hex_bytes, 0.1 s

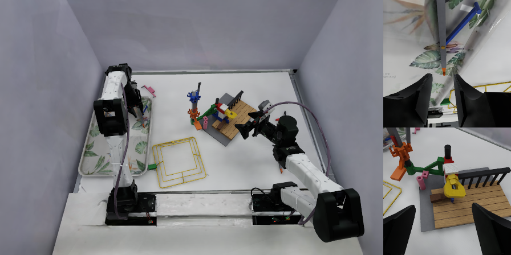R 224 769 483, -65 16 75, 75 -1 66, 82. L -267 895 602, 13 99 -2, 95 -12 30, 31. Camera 959, 0 87 50, 100 0 0

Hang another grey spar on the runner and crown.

8008008008008008000018017FF8377FF809800A05
